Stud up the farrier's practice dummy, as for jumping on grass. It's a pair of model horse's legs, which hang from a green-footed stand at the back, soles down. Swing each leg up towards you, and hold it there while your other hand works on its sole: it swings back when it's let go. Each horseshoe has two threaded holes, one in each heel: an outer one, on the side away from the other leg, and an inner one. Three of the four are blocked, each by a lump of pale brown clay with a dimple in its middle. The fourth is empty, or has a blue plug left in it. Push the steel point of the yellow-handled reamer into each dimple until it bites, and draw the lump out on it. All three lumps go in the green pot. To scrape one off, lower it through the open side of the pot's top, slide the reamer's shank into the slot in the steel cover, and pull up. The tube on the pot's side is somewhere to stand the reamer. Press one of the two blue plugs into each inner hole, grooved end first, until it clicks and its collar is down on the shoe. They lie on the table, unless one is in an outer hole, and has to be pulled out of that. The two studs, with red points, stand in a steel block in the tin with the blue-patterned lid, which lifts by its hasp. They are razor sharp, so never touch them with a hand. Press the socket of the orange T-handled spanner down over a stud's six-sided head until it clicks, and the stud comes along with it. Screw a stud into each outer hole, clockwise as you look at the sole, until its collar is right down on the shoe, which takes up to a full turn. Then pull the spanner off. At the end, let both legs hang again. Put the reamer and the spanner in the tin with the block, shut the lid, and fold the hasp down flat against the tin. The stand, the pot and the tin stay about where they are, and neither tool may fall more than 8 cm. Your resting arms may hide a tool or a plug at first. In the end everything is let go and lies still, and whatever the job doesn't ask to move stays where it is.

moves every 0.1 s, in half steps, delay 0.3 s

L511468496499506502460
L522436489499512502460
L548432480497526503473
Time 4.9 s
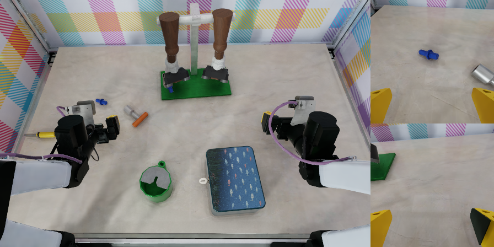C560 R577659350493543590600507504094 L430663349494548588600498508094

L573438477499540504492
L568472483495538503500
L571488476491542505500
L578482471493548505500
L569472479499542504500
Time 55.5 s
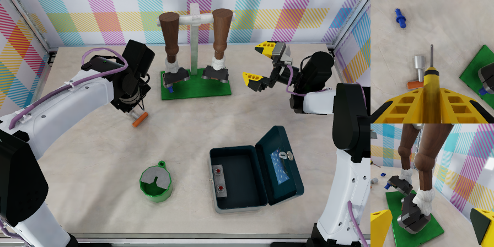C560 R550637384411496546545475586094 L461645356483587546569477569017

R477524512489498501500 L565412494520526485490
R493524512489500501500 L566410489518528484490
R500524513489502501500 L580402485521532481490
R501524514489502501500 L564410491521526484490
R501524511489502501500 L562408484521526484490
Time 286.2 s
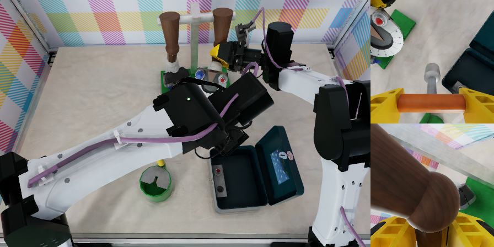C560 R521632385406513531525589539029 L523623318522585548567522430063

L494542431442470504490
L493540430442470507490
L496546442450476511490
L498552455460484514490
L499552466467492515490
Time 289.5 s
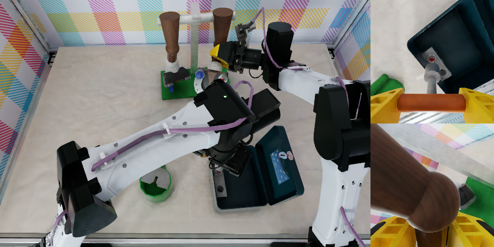C560 R521632385406513531525589538029 L523639303506600506586498449063

hold
hold
hold
hold
hold
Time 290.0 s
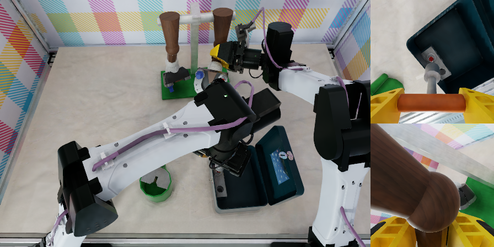C560 R521632385406513531525589538029 L523639303506600505586498449063

L503514503500512503508
L505530504499524507500
L506540505500526510500
L506540505498522509500
L508532506499514507500
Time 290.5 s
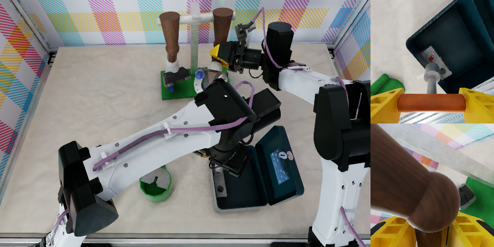C560 R521632385406513531525589538029 L523640302505600505584498446064

L508526506500508503500
L506522505
L503524505502502501500
L503522505
L500528503
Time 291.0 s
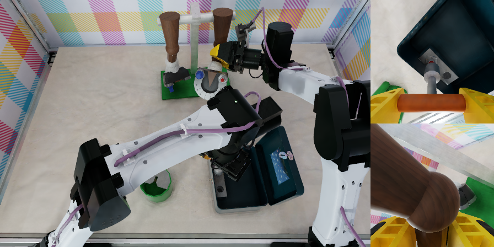C560 R521632385406513531525589538029 L523647303499600502578502437064

L500532503
L500532503
L502528504503508500500
L500526503502516501500
L499528502500526500500
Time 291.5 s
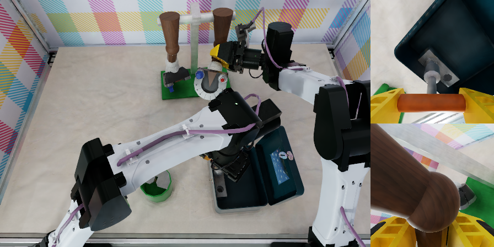C560 R521632385406513531525589538029 L524649303499600502578502437064

L498524496498532499500
L498524496498536499500
L500514497498536499500
L498514496498526499500
L499514494498516499500
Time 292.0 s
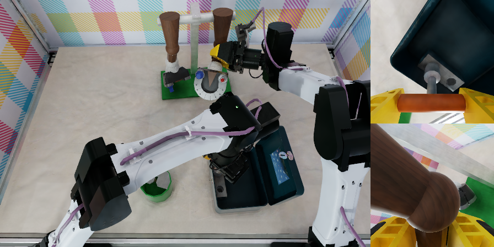C560 R521632385406513531525589538029 L524652304499600503569503428064

L498514493498510499500
L497514495
L497514495
L497514495
L497514495
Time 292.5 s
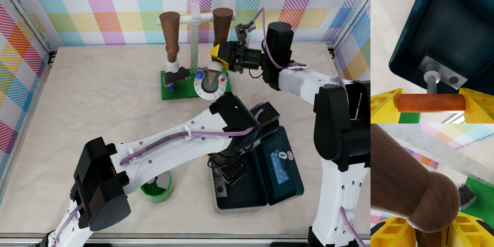C560 R521632385406513531525589538029 L524652304499600503559503420064

L497514495
L498506496498500499490
L498500496
hold
hold
hold
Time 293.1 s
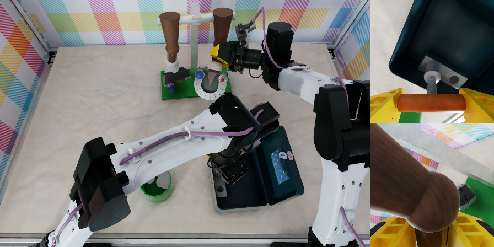C560 R521632385406513531525589538029 L524652304499600503559503419064

hold
L500500497500500500532
L500500497500500500532
L498500499500500500520
hold
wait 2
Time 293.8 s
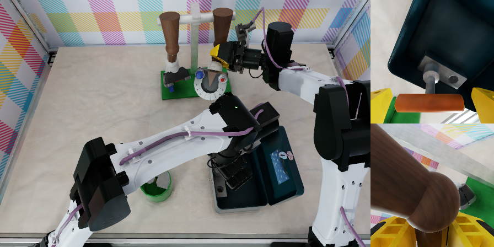C560 R521632385406513531525589538029 L524652304499600503559503419093

hold
hold
hold
hold
hold
hold
L502496501
L502496501
hold
L502496501
L502496501
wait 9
R500504503515500494490 L500474500501500496500
R501508506529500493490 L497452500504500493500
R501510508542500490490 L494430501503500490500
R501512511554500487490 L494410501503500487500
R503512513561500485490 L486408507504500485500
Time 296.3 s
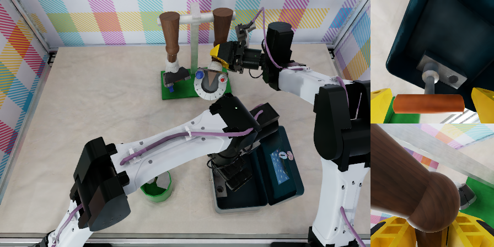C560 R521632385406513531525589538029 L524653303499600502558502419094

R503512515565502484490 L477416512506502487500
R505510517565502484490 L462440534511504480500
R503510518565502484490 L455458561517504476500
R503508515557504487490 L458478564516504477500
R503506515554504487490 L474486577521506471500
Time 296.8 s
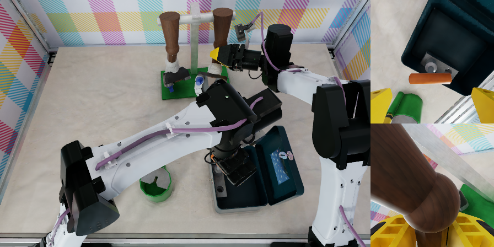C560 R521633386406512532529578556029 L524639304509599507558501418094

R505506517556504489490 L481496580525510466500
R505504517553504489490 L483500571524510468500
R503504518556504489490 L482494579528508463500
R503502518557504487490 L486488584530510457500
R503502518554506487490 L489490574526510462500
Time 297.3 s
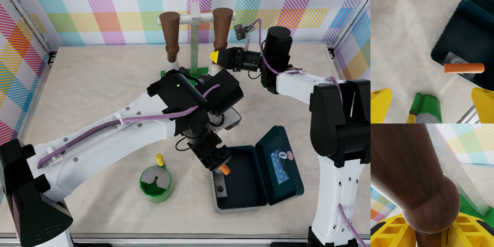C560 R521634387406510533532562572029 L512637314520597516557502418094

R505500519557506487490 L487488580530510460500
R505500519560504487490 L487488582534512455500
R505498519556504489490 L490490569529512462500
R505498519559504488490 L488482578534512458500
R504496521563504487490 L490476582540514455500
